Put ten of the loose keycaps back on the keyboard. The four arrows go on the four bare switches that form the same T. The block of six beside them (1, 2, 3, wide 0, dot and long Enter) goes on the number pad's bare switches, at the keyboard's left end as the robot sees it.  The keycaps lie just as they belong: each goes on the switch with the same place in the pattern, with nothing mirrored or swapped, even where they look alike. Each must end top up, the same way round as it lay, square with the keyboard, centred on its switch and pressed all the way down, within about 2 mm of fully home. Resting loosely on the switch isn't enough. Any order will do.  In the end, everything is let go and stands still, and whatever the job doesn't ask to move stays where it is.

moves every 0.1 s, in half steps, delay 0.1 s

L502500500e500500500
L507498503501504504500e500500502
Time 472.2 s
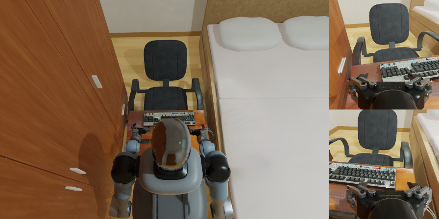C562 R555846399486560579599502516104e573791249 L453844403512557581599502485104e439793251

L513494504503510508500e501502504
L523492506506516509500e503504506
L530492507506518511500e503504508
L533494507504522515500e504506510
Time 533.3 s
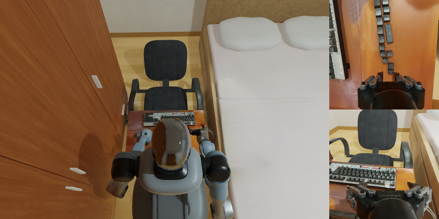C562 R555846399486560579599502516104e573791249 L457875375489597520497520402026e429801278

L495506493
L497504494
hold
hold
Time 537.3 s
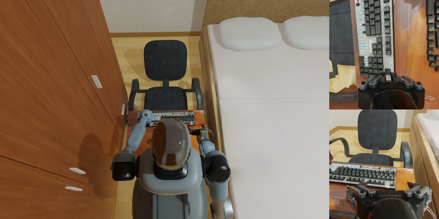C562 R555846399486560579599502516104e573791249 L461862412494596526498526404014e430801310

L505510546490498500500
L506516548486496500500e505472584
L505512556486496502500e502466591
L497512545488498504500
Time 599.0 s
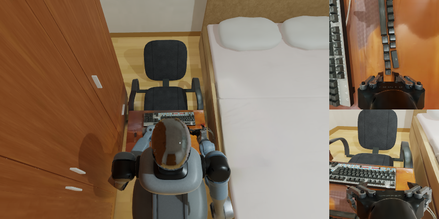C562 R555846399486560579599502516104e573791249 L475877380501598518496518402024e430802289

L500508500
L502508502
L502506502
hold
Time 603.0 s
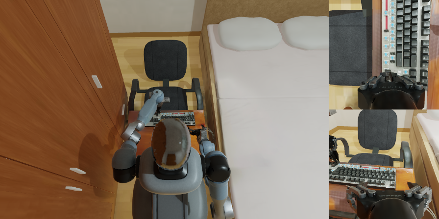C562 R555846399486560579599502516104e573791249 L484869436501600504502504400014e446782352

L500506510e502474526
L497504505e493482517
L486502504
L494500501
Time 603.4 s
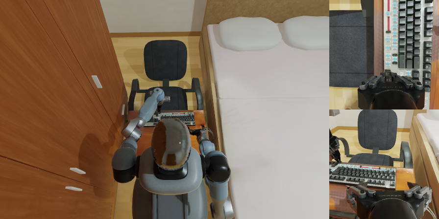C562 R555846399486560579599502516104e573791249 L484870438501600502502502400014e447779356

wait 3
L498502498
L498504498
L498506498
L500508498
L499510496e489490510
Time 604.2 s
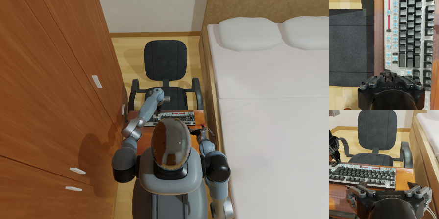C562 R555846399486560579599502516104e573791249 L484870438500600503502502400014e446778356

L501510496e487488510
L497510496
L500508498
L500510498
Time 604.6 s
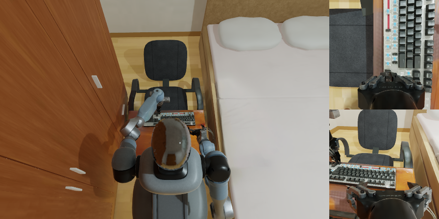C562 R555846399486560579599502516104e573791249 L484872437501600502502502400014e445777357

L500510498
L500508498e497492507
Le495492507
hold
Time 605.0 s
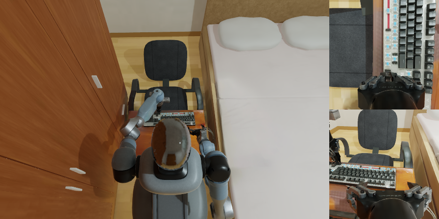C562 R555846399486560579599502516104e573791249 L484873437501600502502502400014e444777357

hold
hold
Le502498502
L500500500e502498502
Le502498502
Le502498502
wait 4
L500500500498498500514
L500500500498498500510
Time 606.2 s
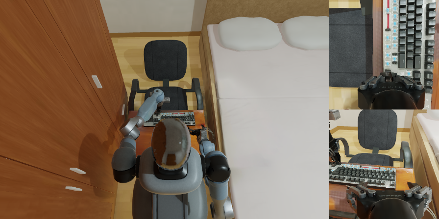C562 R555846399486560579599502516104e573791249 L484873437500600502502502400017e444776358

L500500500500500500507
hold
hold
hold
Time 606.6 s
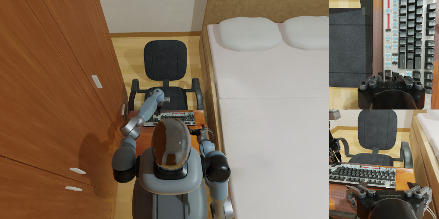C562 R555846399486560579599502516104e573791249 L484873437500600502502502400024e444776358

L498494500
L500490498
L500482500
L502476500
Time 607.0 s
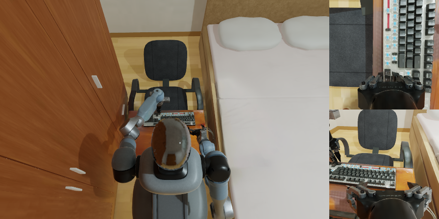C562 R555846399486560579599502516104e573791249 L484872437500600502503502400024e443777357

L474474490511498508540
L449472482523498519540e413514465
L468486477514500512540e437508475
L479484481514504510532
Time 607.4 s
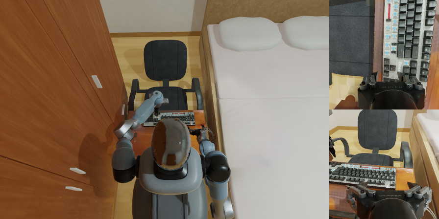C562 R555846399486560579599502516104e573791249 L477867435492599510505510401059e434779353

L471480484516500514520
L464486477516500514510
L497496478506500501500
L494492487506498501500
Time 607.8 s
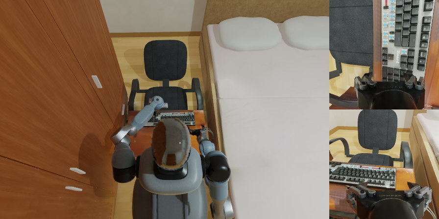C562 R555846399486560579599502516104e573791249 L470864432483597520503521402084e429784345

L481488493509498507500
L487494484507498505500
L492496487505500503500
L493494493505500503500
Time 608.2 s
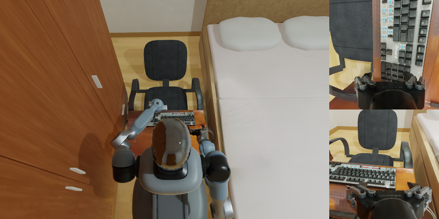C562 R555846399486560579599502516104e573791249 L467863431479594525503526404084e429788339

L489494494505498503500e508518474
L489496492505498503500e510520472
L494496489504500501500
L499496492
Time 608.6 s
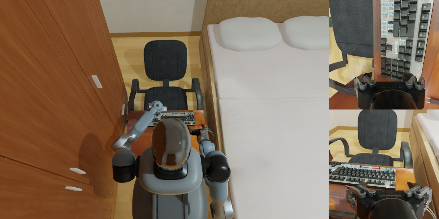C562 R555846399486560579599502516104e573791249 L464862430476593528502530405084e430791335

L500498498e512510488
Le515510490
L507502495
hold
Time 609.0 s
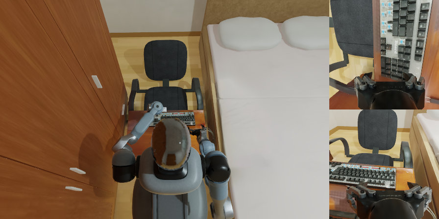C562 R555846399486560579599502516104e573791249 L464861429476592530502531405084e431793333

hold
hold
hold
hold
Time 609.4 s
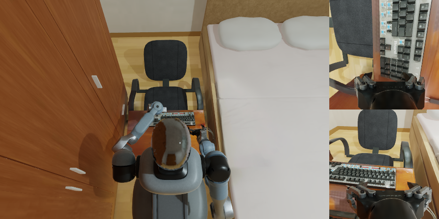C562 R555846399486560579599502516104e573791249 L464861429476593529502531405084e431793333

hold
hold
hold
hold
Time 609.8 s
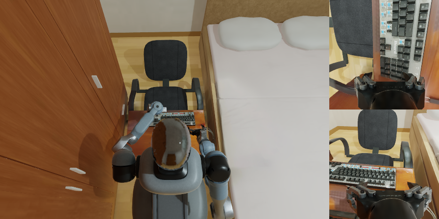C562 R555846399486560579599502516104e573791249 L464861429476593529502531405084e431793333

hold
hold
hold
hold
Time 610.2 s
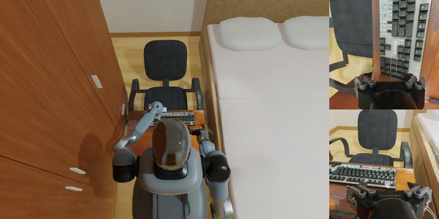C562 R555846399486560579599502516104e573791249 L464861429476593529502531405084e431793333

done
